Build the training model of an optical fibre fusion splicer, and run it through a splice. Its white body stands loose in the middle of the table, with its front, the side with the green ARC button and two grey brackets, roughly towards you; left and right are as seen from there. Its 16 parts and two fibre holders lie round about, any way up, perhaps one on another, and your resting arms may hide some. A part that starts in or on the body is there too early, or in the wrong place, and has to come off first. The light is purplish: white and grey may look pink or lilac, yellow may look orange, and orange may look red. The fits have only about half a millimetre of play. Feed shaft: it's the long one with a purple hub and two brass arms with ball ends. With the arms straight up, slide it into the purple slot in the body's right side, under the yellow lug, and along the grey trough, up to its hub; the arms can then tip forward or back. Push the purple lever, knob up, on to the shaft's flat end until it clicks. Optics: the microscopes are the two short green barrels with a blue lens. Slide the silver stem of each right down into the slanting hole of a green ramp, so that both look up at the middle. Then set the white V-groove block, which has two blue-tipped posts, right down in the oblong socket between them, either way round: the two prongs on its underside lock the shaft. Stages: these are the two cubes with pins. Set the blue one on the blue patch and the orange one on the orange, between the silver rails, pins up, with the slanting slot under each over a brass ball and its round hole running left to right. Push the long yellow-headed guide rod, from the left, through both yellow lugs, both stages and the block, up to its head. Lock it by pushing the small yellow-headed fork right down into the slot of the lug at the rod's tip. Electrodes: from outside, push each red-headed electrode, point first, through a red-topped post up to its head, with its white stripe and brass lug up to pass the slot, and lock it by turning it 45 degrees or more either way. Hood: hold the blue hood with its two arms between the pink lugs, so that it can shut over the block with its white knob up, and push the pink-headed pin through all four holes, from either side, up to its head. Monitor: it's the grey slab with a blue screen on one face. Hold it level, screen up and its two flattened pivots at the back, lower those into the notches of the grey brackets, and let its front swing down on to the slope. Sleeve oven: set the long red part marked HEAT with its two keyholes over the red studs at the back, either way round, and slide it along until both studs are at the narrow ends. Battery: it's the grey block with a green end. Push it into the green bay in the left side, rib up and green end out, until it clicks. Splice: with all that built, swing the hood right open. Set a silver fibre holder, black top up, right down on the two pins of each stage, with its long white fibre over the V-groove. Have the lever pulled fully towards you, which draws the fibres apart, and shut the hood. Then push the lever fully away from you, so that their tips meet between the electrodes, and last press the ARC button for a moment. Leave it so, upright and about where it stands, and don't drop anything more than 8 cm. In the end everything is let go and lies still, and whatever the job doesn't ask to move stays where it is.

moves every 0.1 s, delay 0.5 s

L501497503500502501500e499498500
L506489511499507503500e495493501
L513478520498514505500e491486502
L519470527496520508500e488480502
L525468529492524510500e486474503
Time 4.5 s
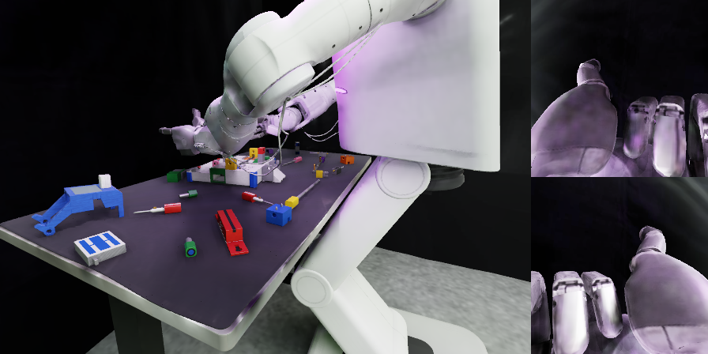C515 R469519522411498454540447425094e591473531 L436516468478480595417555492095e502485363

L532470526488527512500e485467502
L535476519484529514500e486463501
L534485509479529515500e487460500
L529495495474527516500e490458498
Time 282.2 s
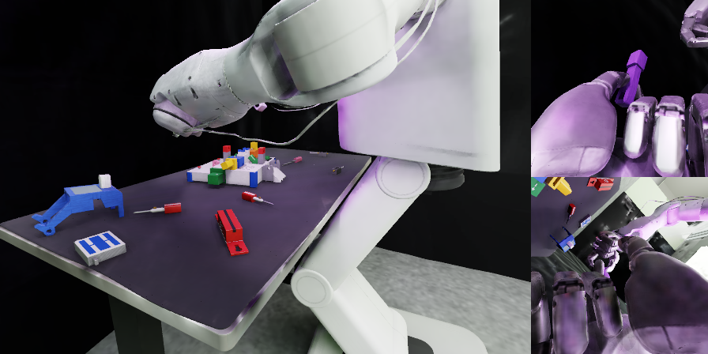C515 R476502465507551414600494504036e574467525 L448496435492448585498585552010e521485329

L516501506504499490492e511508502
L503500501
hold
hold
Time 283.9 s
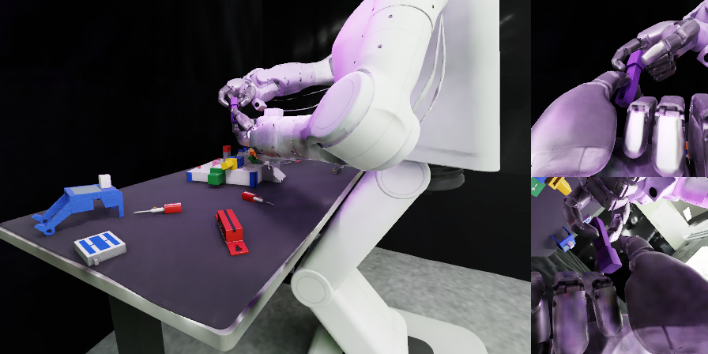C515 R476502465507551414600494504036e574467525 L476507463460431560505564577010e534507346

R500506497
R500507496
R500506496500499501500
R500506497
R501505497
R501504497
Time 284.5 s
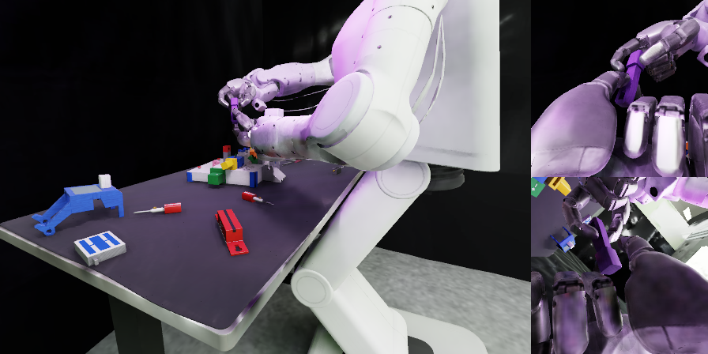C515 R476503465507551414600493504036e574467525 L476507463460431560505564577010e534507346

R500504497
R500504498
R500503498
R500503498
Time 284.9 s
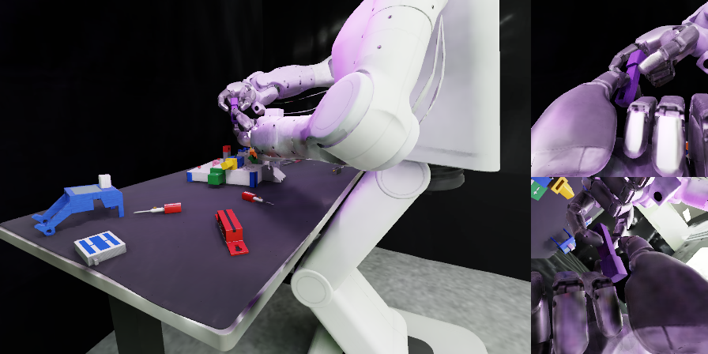C515 R476505464507551414600494505036e574468524 L476507463460431560505564577010e534507346

R500503498
R501503498e501507498
R501503498e501508497
R500504498
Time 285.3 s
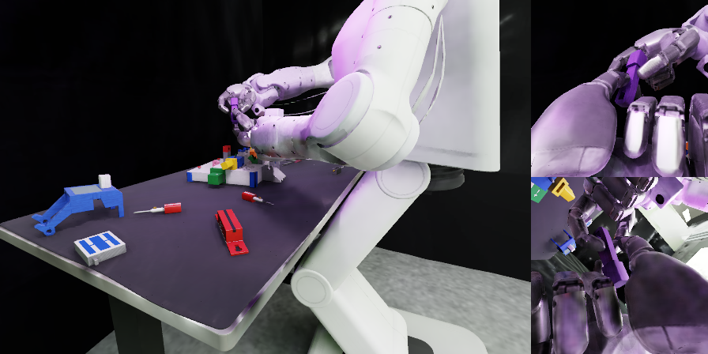C515 R476507463507551414600494505036e574469524 L476507463460431560505564577010e534507346

R500503498
R501503498
R500503498
R500503498
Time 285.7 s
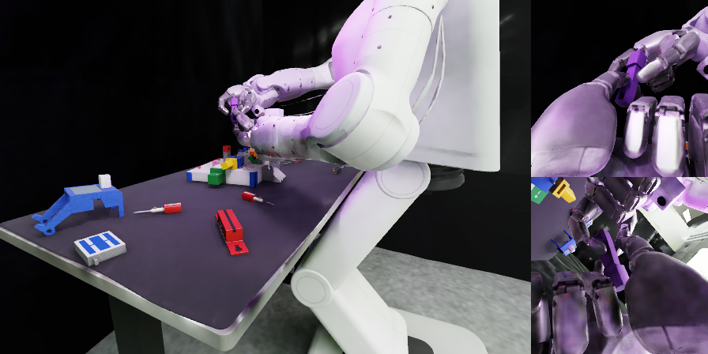C515 R476508462507551414600494505036e574471523 L476507463460431560505564577010e534507346

R500503498
R500502499
hold
hold
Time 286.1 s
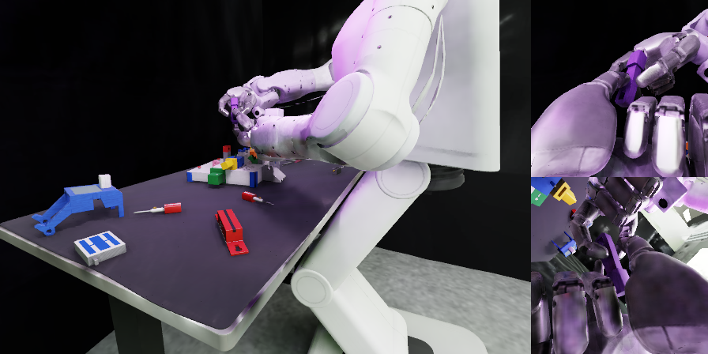C515 R476509461507551414600494505036e574472523 L476507463460431560505564577010e534507346

hold
hold
R500500500500500500471
R500500500500500500471
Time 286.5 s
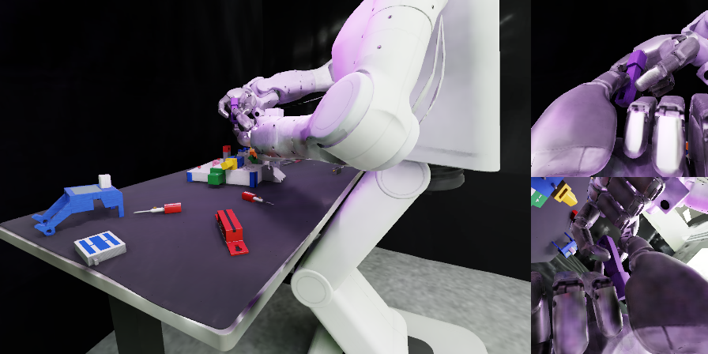C515 R476510461507551414600494505036e574472522 L476507463460431560505564577010e534507346

R500500500500500500491
R500500500500500500491
R500500500500500500491
hold
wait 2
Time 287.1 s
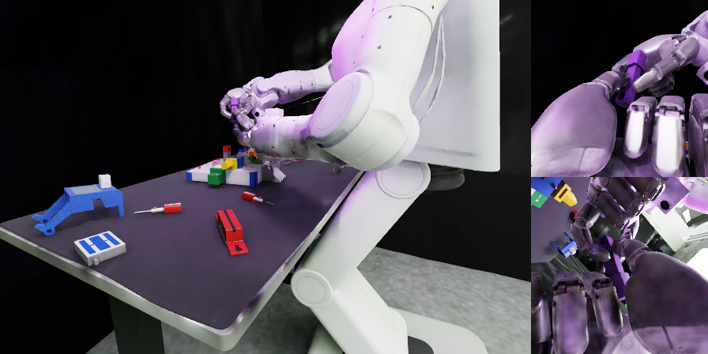C515 R476510461507551414600494505019e574472522 L476507463460431560505564577009e534507346

hold
L500500500500500500523
L500500500500500500523
L500500500500500500516
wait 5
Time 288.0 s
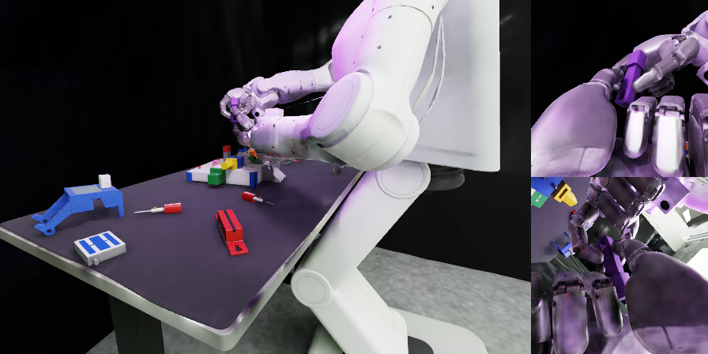C515 R476510461507551414600494505019e574472522 L476507463460431560505564577027e534507346

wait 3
L504508493e505500495
L512523480e515500487
L515527477e518500486
L509514488e509500493
L502503498
hold
hold
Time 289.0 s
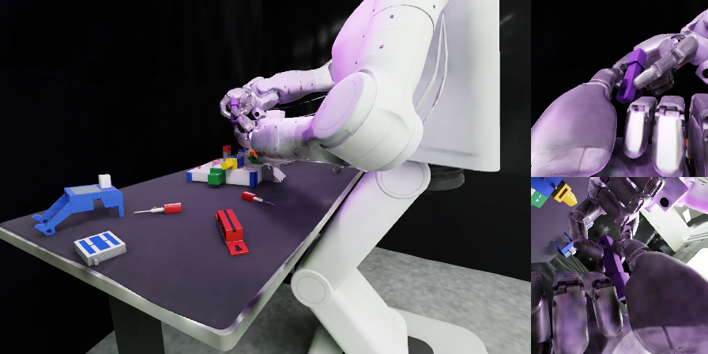C515 R476510461507551414600494505019e574472522 L479511459460431560505564577027e536507344

hold
R503503508503500500490e504498504
R510510529509502501490e514494513
R520518556517504501490e529489523
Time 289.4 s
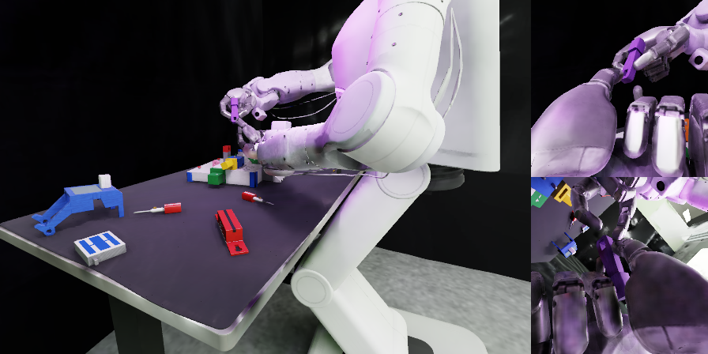C515 R476510461507551414600494505019e575471524 L481515456460431560505564577027e540507342

R529522576522506501490e541485528
R537520585525507501490e549482528
R542516585525507501490e553480525
R543511576522506501490e550481518
R537507560518505500490e542485512
R523503537511504500490e526490506
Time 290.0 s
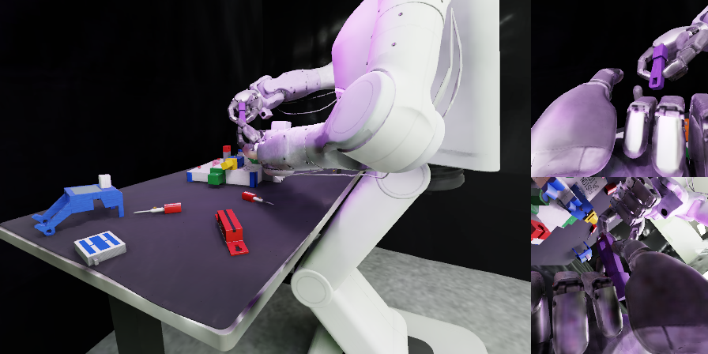C515 R484517482503569428600495499019e585468530 L481515456460431560505564577027e540507342

R509501514504502500490e510496502
R502500503
hold
hold
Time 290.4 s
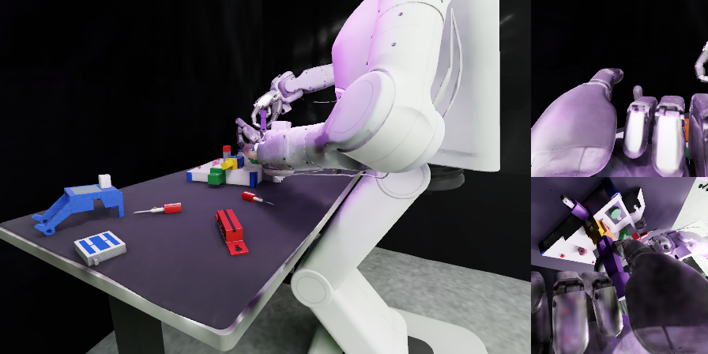C515 R501523513497589455599498490019e602461538 L481515456460431560505564577027e540507342

hold
R496508501501501501490e498504499
R488529502504505504490e494515496
R483550500507510508490e492526492
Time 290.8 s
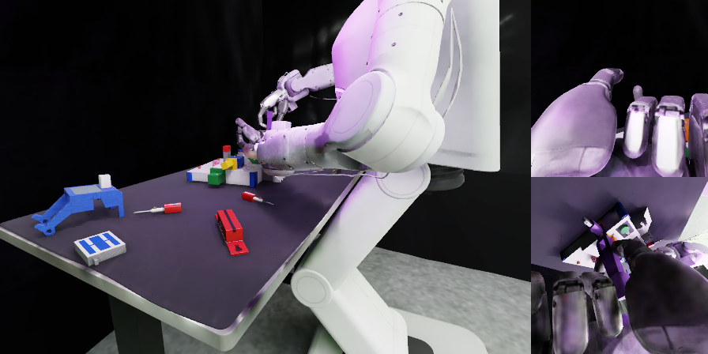C515 R504523517496591458599499488019e607461539 L481515456460431560505564577027e540507342

R484559496507512509490e493533489
R489551494505511508490e495531488
R495534494502507506490e497521491
R498514496500503503490e499508496
R499503499
R500499500
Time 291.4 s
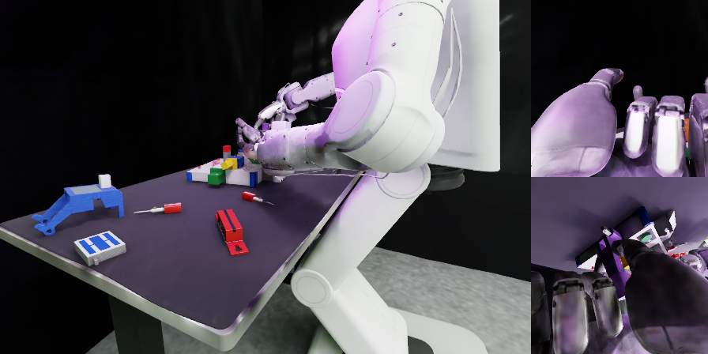C515 R497541518482593468596511476019e605468537 L481515456460431560505564577027e540507342

hold
hold
L502498503500502501500e498500501
L508493511498505505500e492498502
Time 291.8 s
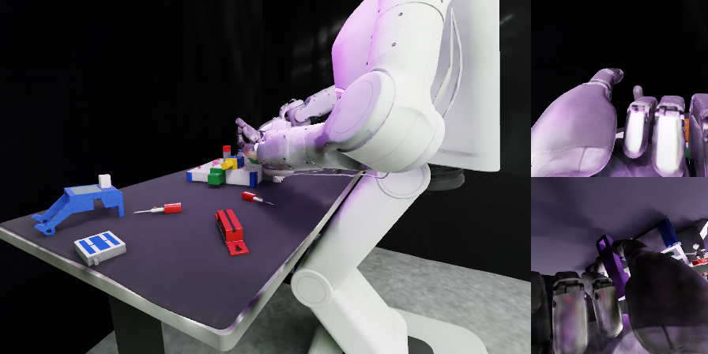C515 R496550516475592471594516470019e604474534 L481515456460431560505564577027e540507342

L517487522496510511500e484496504
L526483529494514516500e478494507
L533482533491517521500e472490508
L538484533489519525500e467486509
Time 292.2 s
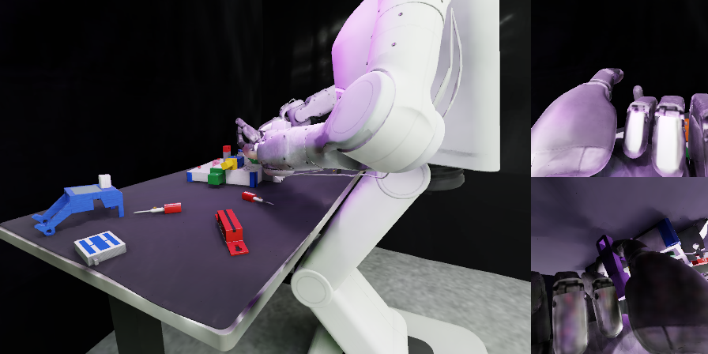C515 R496549516475592471594516470019e604474534 L481515457461431561506564577028e538507342

L540490529487520529500e465482509
L539499523485520533500e463477509
L534507515484519536500e463472508
L524515506483517538500e464468506
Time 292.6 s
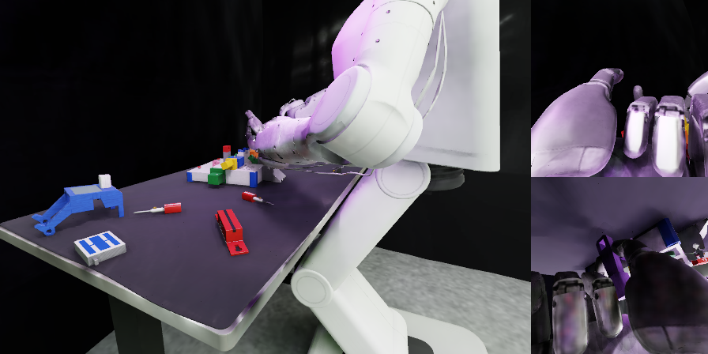C515 R496549516475592471594516470019e604474534 L493508469491432572504572569028e530504344

L511522498482514539500e467464504
L497526490482512541500e471461502
L482526484482509541500e476460500
L469523479483506539500e480460497
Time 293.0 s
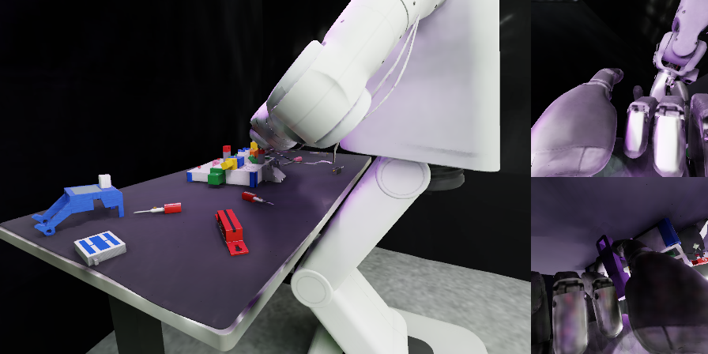C515 R496549516475592471594516470019e604474534 L510508479543458580484584553028e515494348

L460517476485504537500e485461495
L455511475487502535500e489463494
L453503475489501531500e493467493
L454498475491500528500e496471492
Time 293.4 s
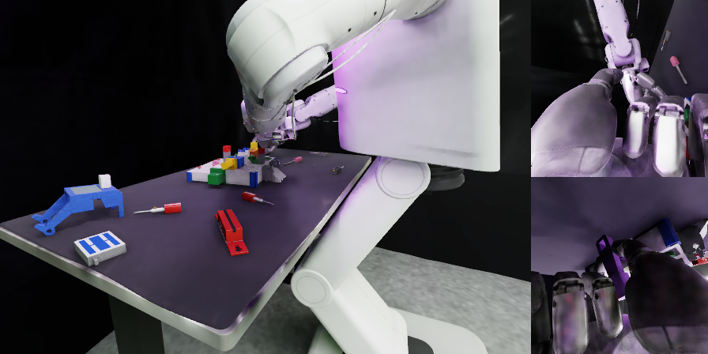C515 R496549516475592471594516470019e604474534 L511520475566515573443574536028e503479349

L459495478493499524500e499476492
L467493483494498519500e500481494
L476494487496498513500e500486495
L486496492498499507500e501492497
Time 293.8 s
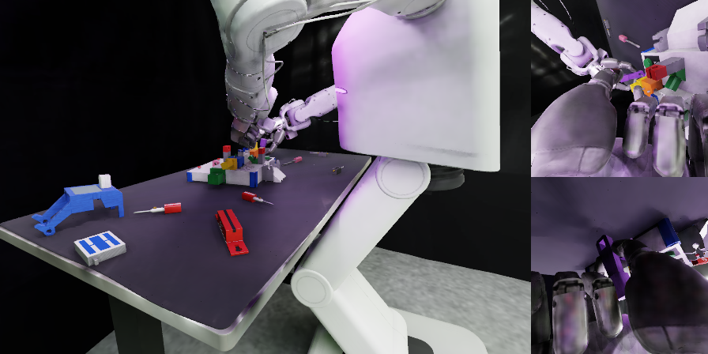C515 R496549516475592471594516470019e604474534 L492526464549561562413542527028e497464347

L494498497e500497499
hold
hold
hold
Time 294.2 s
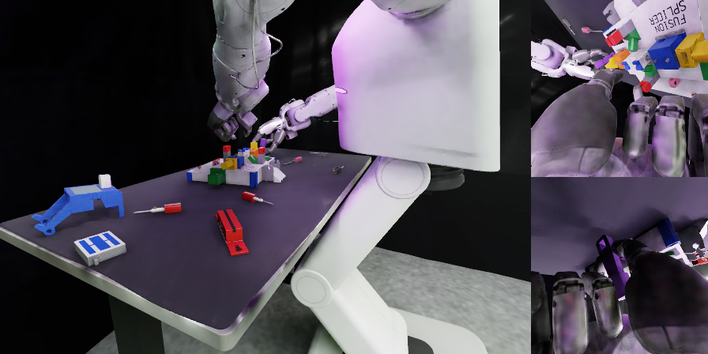C515 R496549516475592471594516470019e604474534 L478525456528578556404518523028e497455344

hold
L498508495499501504500e500499500
L493527482496503511500e500497501
L492537472494505516500e499496501
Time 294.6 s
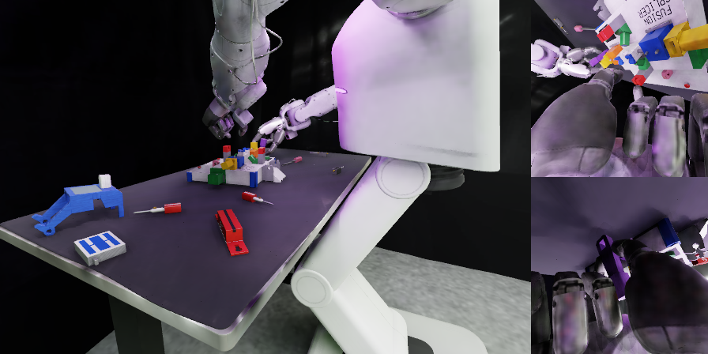C515 R496549516475592471594516470019e604474534 L477524455526579556404516522028e497454344

L495528477495504513500e500497500
L498511491498502505500e500499501
L500502499
hold
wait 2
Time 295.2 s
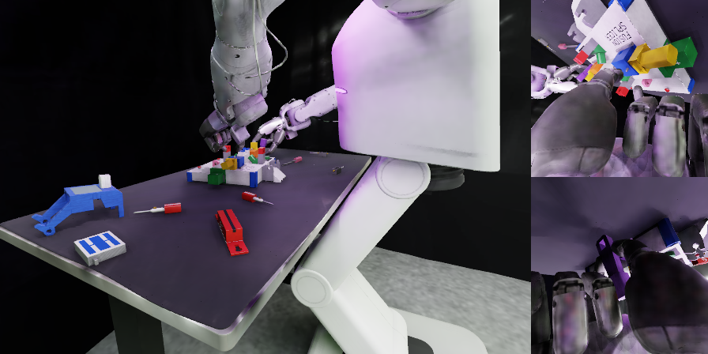C515 R496549516475592471594516470019e604474534 L474536446513586549404500527028e497453344

L501502500500500500518
L501505501500500500518
L500505501500500500508
L500504501
L500504501
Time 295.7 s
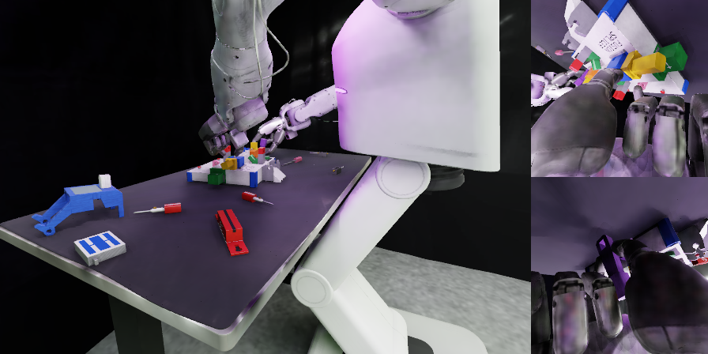C515 R496549516475592471594516470019e604474534 L474537446513586549404499527028e497453344

L501504502
L501503501
L500503501
L500503501
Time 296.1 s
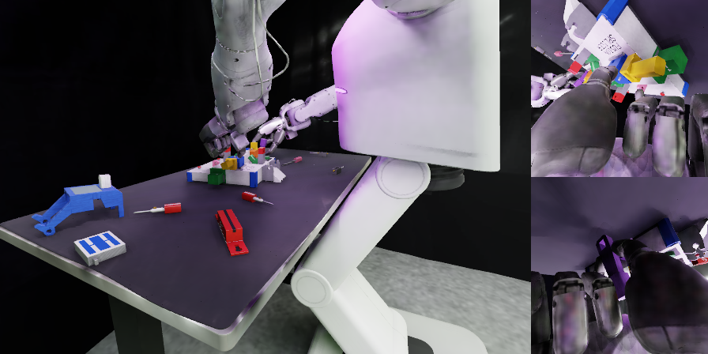C515 R496549516475592471594516470019e604474534 L474539446513586549404499527044e496453345

L500503501
L500504501e497497506
L501504501e497496507
L500502502
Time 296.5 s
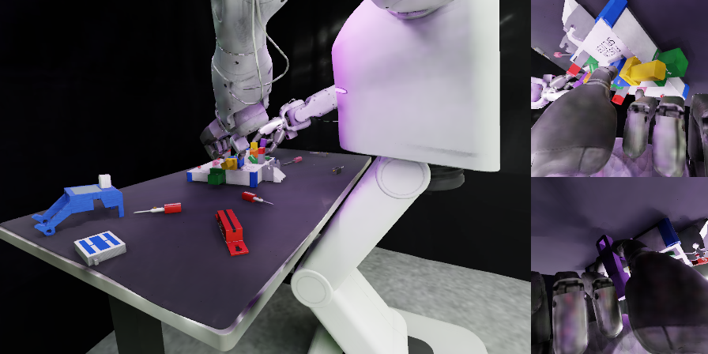C515 R496549516475592471594516470019e604474534 L474540446513586548404499527044e496454346

L500503501
L500503501
L500502501
hold
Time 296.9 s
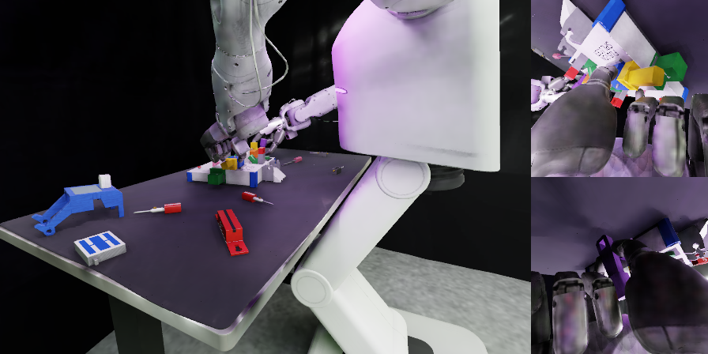C515 R496549516475592471594516470019e604474534 L474542447513586548404499528044e495454348

hold
hold
hold
L500500500500500500474
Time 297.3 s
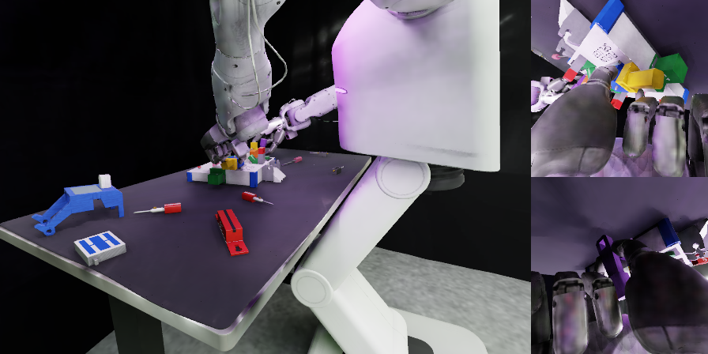C515 R496549516475592471594516470019e604474534 L474543447513587548404499528044e495454349

L500500500500500500474
L500500500500500500492
L500500500500500500493
L500500500500500500493
L500500500500500500493
hold
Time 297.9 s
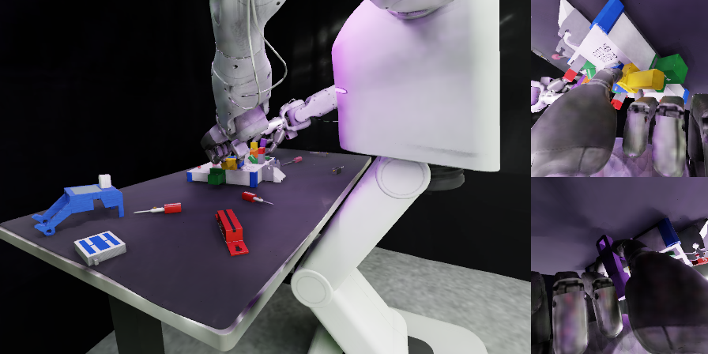C515 R496549516475592471594516470019e604474534 L474543447513586548404499528028e495454349

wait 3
R499500499
R499500497500499499490
R499500496
R499500497
R499500497
R499500497
R499500497
R499500497
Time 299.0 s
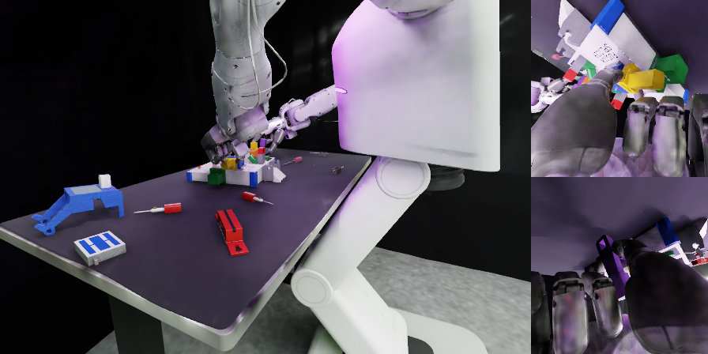C515 R495549516476592471594516470019e603474534 L474543447513586549404499528028e495454349

R500500498
hold
hold
hold
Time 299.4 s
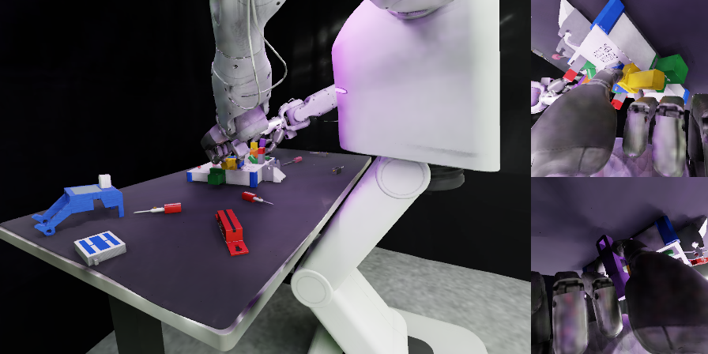C515 R495549515476592470594515470019e603474534 L474543447513586549404499528028e495454349

hold
R500501499
R499501498
R499500497
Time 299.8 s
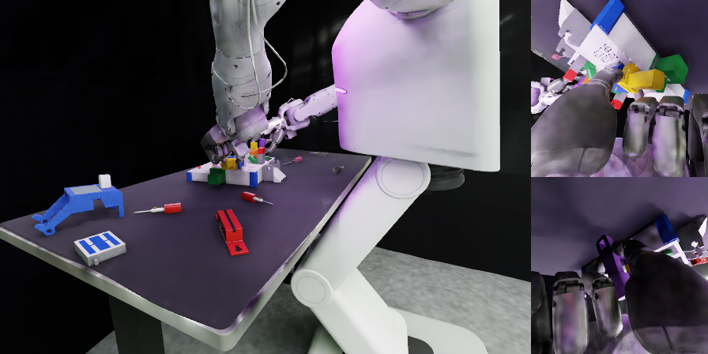C515 R495549514476592471594515471019e603475534 L474543447513586549404499528028e495454349

R499500497
R499500497
R500500498
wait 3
R499500498
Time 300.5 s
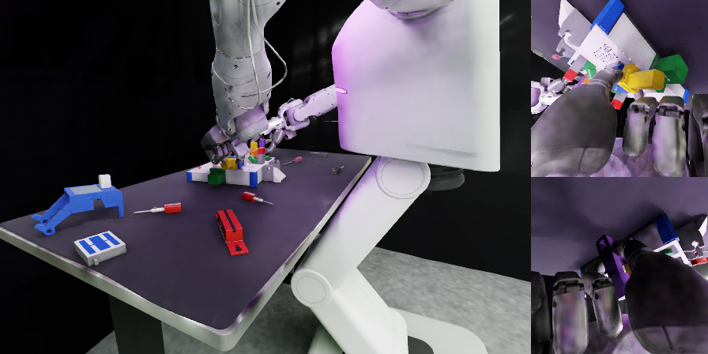C515 R494549513476592471594515471019e603475534 L474543447513586549404499528028e495454349

R499500496
R499500496
R499500496
R499500496
R499500496
R499500497
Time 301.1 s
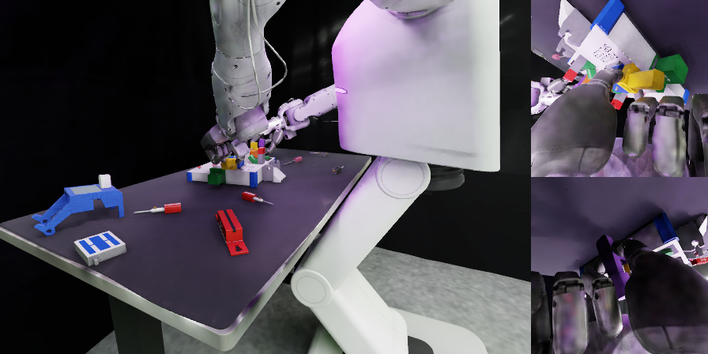C515 R494549512476592471594515470019e602475534 L474543447513586549404499528028e495454349

R499500497
R499500497
R499500496
R499500497
